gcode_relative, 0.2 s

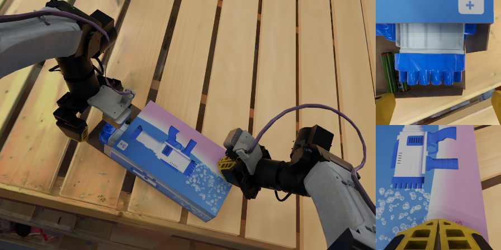R 277 -206 90, 24 66 -71, 94 -34 1, 0. L 320 77 56, -20 -35 -92, -93 35 7, 90. Camera 1 -5 709, 49 -15 -86, 16 -95 26

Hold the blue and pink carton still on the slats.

T1 G91 G1 X-2.3 Y-0.9 Z-4.6 A-0.5 B0.9 C-0.3 S0.0
T2 G91 G1 X-0.9 Y-4.1 Z-12.0 A-0.1 B-0.3 C0.0 S89.2
